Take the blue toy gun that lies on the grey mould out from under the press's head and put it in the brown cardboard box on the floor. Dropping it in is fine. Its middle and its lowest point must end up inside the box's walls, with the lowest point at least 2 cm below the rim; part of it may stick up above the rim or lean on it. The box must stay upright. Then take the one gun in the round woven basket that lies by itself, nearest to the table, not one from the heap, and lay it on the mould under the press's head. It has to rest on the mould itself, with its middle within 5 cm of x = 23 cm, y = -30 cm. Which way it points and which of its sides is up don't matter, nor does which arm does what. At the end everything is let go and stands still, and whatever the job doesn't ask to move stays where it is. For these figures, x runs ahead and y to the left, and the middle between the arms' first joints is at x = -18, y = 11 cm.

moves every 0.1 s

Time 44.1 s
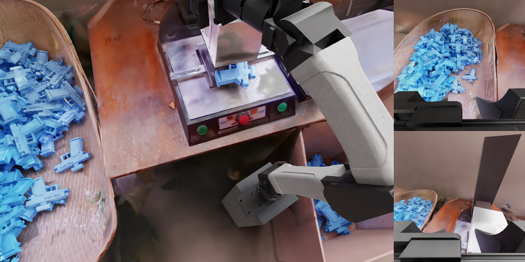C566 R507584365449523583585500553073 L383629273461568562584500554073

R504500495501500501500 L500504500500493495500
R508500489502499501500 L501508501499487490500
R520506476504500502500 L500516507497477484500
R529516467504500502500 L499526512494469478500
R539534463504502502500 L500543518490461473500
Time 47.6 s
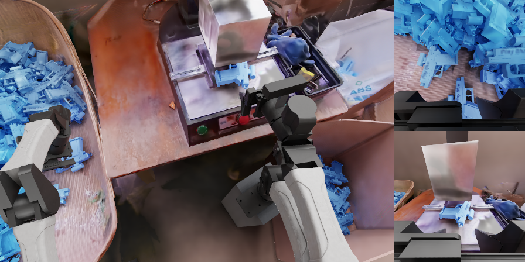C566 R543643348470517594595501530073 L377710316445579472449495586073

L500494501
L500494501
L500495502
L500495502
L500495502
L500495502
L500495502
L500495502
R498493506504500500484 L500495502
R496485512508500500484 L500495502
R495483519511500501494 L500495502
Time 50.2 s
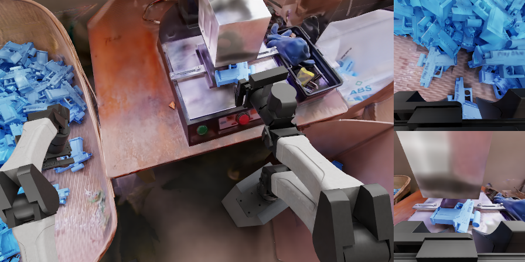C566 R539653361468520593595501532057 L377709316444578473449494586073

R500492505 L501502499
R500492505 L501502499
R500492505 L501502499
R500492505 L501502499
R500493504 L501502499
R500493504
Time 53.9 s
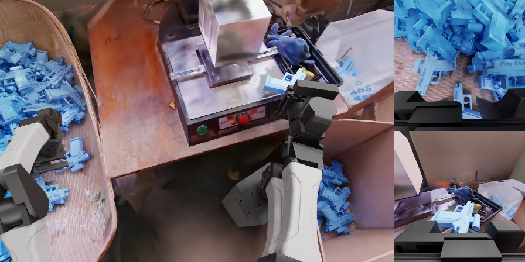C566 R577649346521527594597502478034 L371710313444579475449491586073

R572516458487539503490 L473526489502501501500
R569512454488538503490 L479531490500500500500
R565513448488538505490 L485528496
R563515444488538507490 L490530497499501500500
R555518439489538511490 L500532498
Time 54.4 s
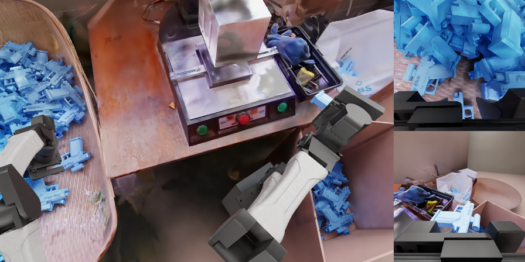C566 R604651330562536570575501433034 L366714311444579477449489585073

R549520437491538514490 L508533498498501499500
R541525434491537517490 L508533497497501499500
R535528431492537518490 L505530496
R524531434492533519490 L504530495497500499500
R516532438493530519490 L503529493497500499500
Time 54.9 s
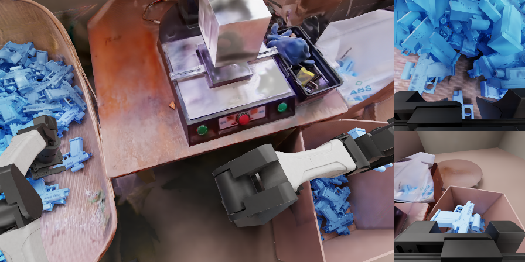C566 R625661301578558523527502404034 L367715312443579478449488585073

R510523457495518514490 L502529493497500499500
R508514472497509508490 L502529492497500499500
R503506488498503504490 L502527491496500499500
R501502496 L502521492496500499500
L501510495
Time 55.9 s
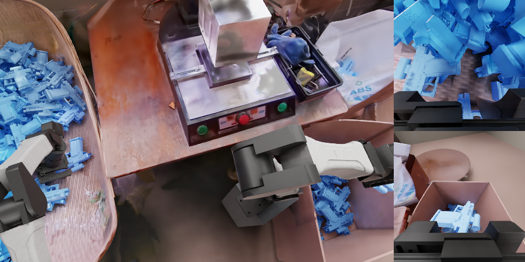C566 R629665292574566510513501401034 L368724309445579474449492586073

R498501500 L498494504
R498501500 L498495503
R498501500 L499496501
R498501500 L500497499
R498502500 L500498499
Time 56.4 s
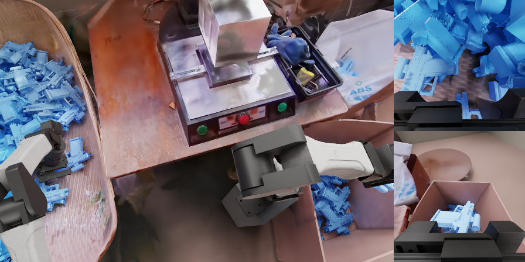C566 R629665292574566511514501401034 L367723310444579475449491586073

R498501500 L500498499
L500498499
L500498499
L500498499
L500498499
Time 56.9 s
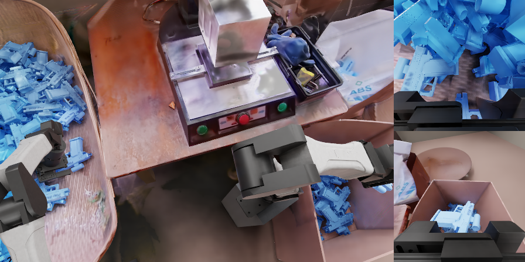C566 R628666292574567511514501401034 L367723310444579475449491586073

L500498499
R500500500500501499540
R500500500500501499540
R500500500500501499539
R500500500500500499519
hold
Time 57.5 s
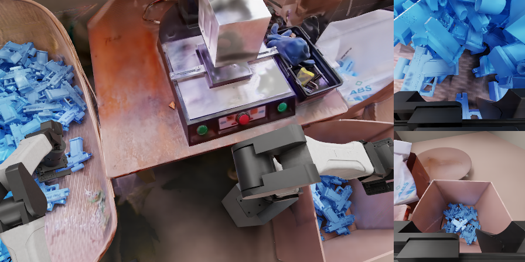C566 R628666292574567511514501401075 L367723310444579475449491586073

hold
hold
R500501501 L500498500500500500460
L500498500500500500460
R499500509501496499500 L500498501501500500460
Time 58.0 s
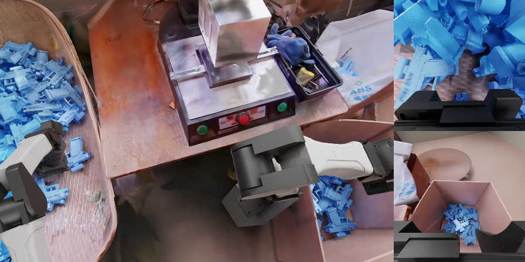C566 R628665292574566512514501401075 L367723310444579475449491586034

R498499516501492499500 L500499501501500500462
R493496537502482497500 L500499500500500500471
R488494554503473496500 L500499501500500500472
R478490571504464495500 L500492500500500499472
R470490577504460495500 L500485500500500499472
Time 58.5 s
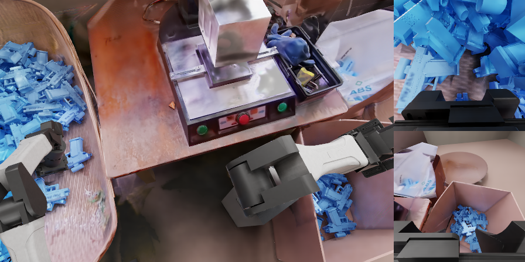C566 R624662309571562534541503409075 L367723309444579475449492586029

R459490577504458494500 L503488492497500498490
R452490573505457494500 L506492483494500497490
R445489566505458494500 L507485481493500497490
R439490561505458495500 L507476482493500497490
R432491554506458495500 L503448494498500499490
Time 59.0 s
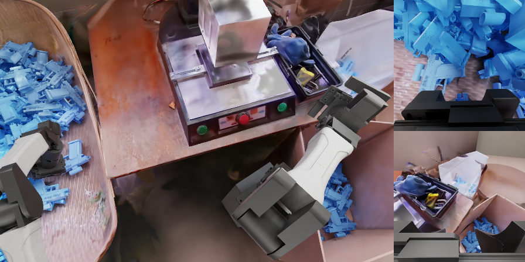C566 R603656337544554572584504445075 L369717305446579470449498586029

R427491548506458495500 L499424506504500502490
R422491539506458495500 L500409505505500502490
R419490533507457496500 L503406500503500502490
R417490522507458496500 L509413497501502499490
R415490515508458496500 L513420497500504496490
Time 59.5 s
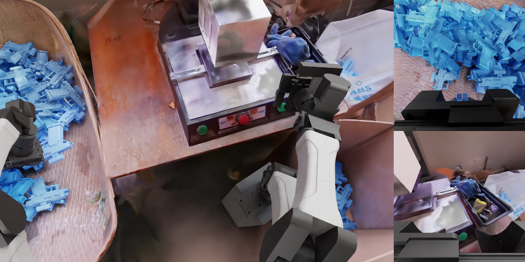C566 R571650352500545590600502499075 L369682307443579476449490586029

R413490505508457497500 L520430506501511495490
R413490497508457497500 L524437515502516494490
R415490487509458498500 L535457535504526494490
R415490480509457498500 L543475552506532496490
R419490470510458499500 L559488556504541495490
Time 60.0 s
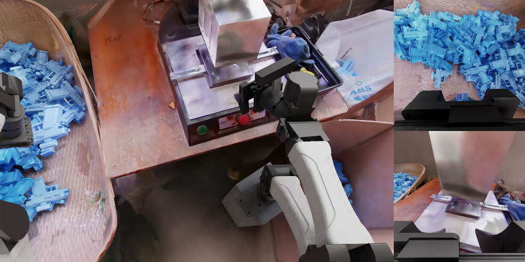C566 R539645350455536582587497549075 L375662314441580490466487593029

R421490463510458499500 L569492560505546495490
R428495451510458500500 L573488559506549496490
R433500443509458501500 L574484554506550497490
R446506440507461501500 L573481548506550499490
R454508439506463501500 L573480544506550500490
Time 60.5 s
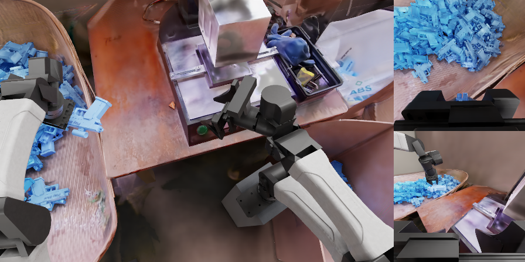C566 R509642328415526545544490589075 L406658332449582526527487595029

R468508452505472501500 L574480539507550502490
R478508462504479501500 L576480536507550504490
R485495484504488501500 L577478532508550505490
R488481499504494501500 L578475531510550507490
R491480505504497501500 L578473526512550508490
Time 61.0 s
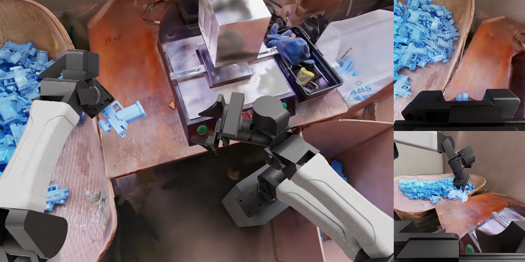C566 R502642317407523527525487596075 L431653340466579551572487568029

R493481504504498501500 L577471523513549509490
R495488501503498501500 L574470519513545509490
R496493500502498500500 L571470517514542508490
R497493501 L557476512512532505490
R497493501 L544481508510524503490
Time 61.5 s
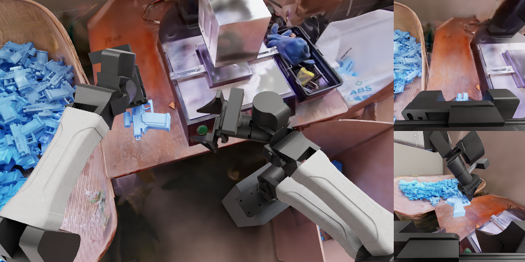C566 R500638318406522527524486596075 L460645343491570571598492520029

R497494501 L526487507507515501490
R498497500 L515492506505508499490
L508494507504505498490
L506494507504504498490
L505494507504504498490
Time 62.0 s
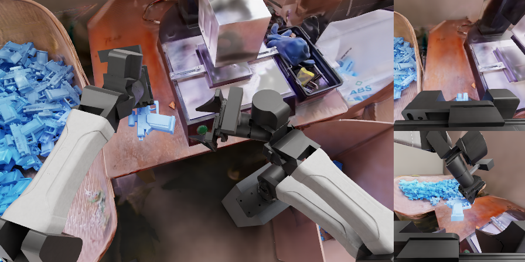C566 R500637318406522526523484596075 L463644343495569572599494513029

L506494507504504498490
L506493507504504498490
L505493507504503498490
L504494505503502498490
L502496503
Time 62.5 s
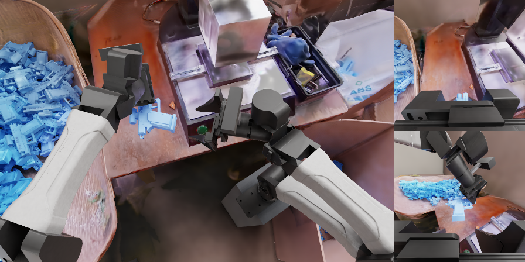C566 R500637318406522526523485596075 L465643344498567574599492510029

L501498501
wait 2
L500502499
L499502499
L499502499
L499502499
L500502499
L499502499
L499502499
R498507506498504502500 L499502499
R497513511496508503500 L500502499
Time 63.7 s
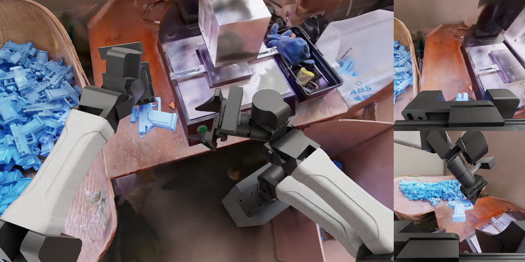C566 R499636318406520526523484596075 L465642345499566575599491509029

R489515514496508504500 L499502499
R483519514495508504500 L499502499
R476510515497507505500 L499502499
R473498516499507507500 L500502499
R474498514499506506500
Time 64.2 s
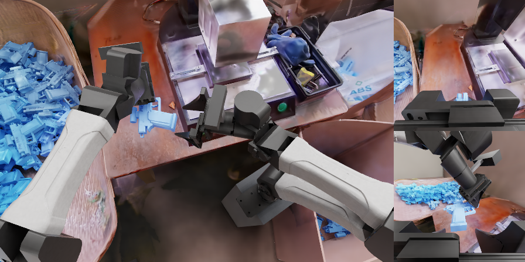C566 R490640321405518526525488596075 L465642345499566575599491509029

R477504512498505503500 L499502499
R482504509498505502500
R486503508498504501500
R491500504500501501500
R494498501502499500500
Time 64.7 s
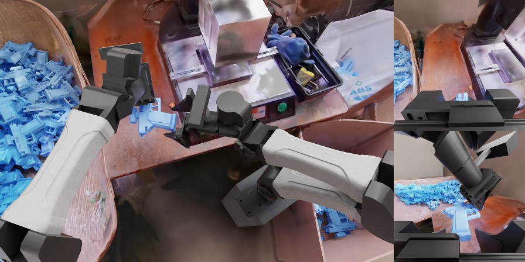C566 R483644322405520525524490597075 L465642344499566575599491510029

R497499500
hold
hold
hold
hold
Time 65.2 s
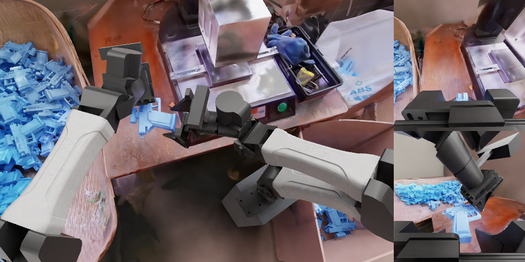C566 R482644322405520525523489597075 L465642344499566575599491510029

R501500501500501500460
R501500501500501500460
R501500501500501500460
R501500501500501500460
R501500501500501500460
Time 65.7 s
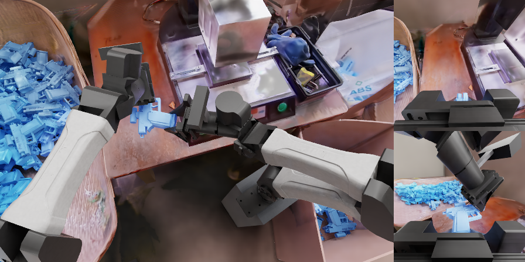C566 R482644322405520524522489597043 L465642345499566575599491510029

R501500501500501500460
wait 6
L500494499500500500540
L500488499500500500540
L499488497499500500540
L499487497499500500522
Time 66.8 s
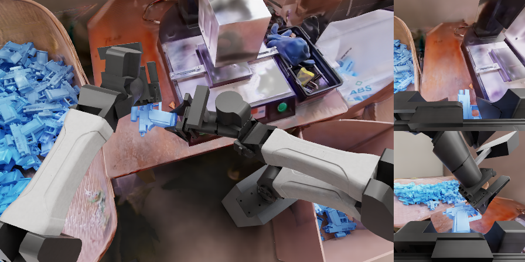C566 R482644323406520526524489596043 L465642343498568574599492510072

L499484496
R500500498 L498481494
R506506502498503500490 L498476493
R513513506495507499490 L498472492504500499500
R515514509495509499490 L495471482505500499500
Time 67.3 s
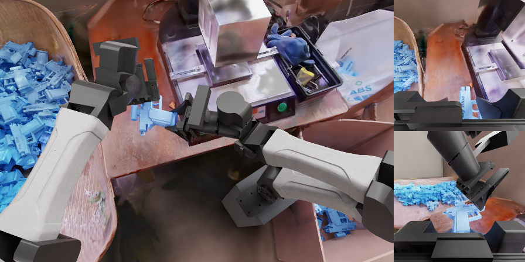C566 R483643323406519528526488596043 L464636340498569572599492510073

R516515512495510499490 L492471471506500498500
R522515523495516500490 L492476469506500498500
R527514532495521501490 L494480475506500498500
R538517543494528501490 L498487489506500498500
R544519549494532501490 L501494498505500498500
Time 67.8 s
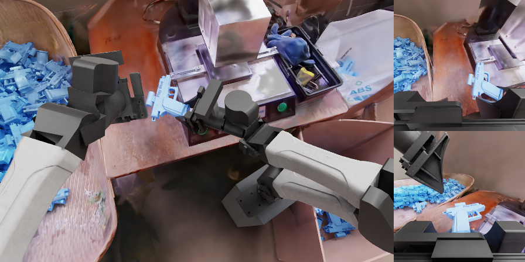C566 R492646334415520548547491588043 L459630325498569572599492510073

R550517550494534503490 L503498505504500499500
R553514549496535504490 L504499508504500499500
R555510546496535505490 L505496510505500499500
R557508544497535506490 L504495510505500498500
R556496545500535509490 L504495510505500498500
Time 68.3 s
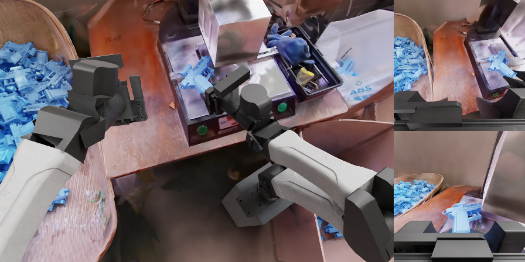C566 R510648351439519577578495563043 L459631324498570572599493510073

R555486546502534511490 L505495510505500499500
R550490538502529511490 L504495509504500499500
R546493532501525509490 L503497506
R535498524500519507490 L502499504
R526502518499513504490 L502500502
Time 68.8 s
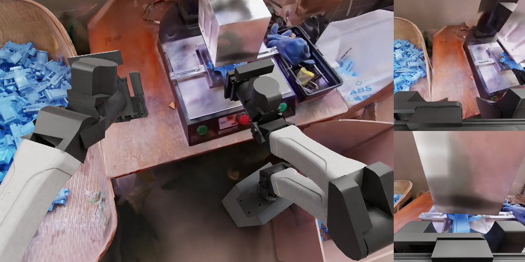C566 R530648365471516594596502529043 L460629326499567575599491510073

R515504512499506501490
R508504509499501499490
R497502506500498499490
R489501503500495499490
R489498503501495499490
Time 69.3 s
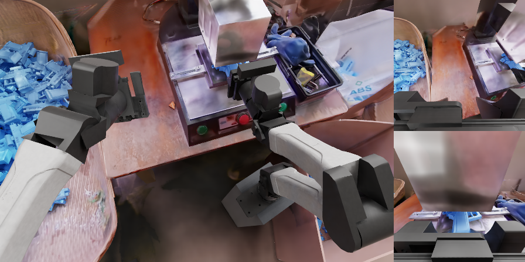C566 R533651366475519595597502525043 L460629326499566575599491509073

R492498503501496499490
R493498503501496500490
R493497503501497500490
R493497503501497500490
R493498503501497500490
R494498502501497500490 L499503500
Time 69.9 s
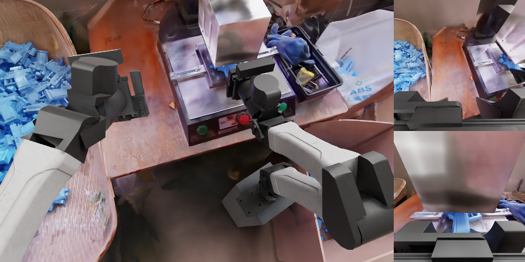C566 R532651367473519594596502527043 L460628326499566575599491509073

R496498501 L499504500
R497498500 L499504500
R498498500 L499504500
L500504500
L500504499
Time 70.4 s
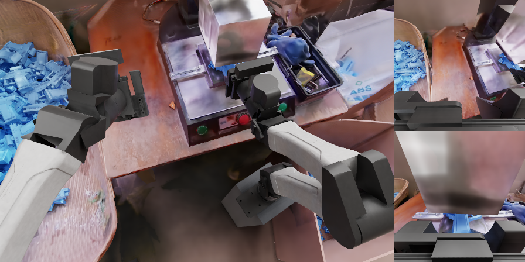C566 R531650367471519594596501529043 L460629327499566575599491509073

L499504499
L500503499
L500502499
L500502499
R502500499500500500533 L500502499
R502500497499500499533
R504513490495500498532
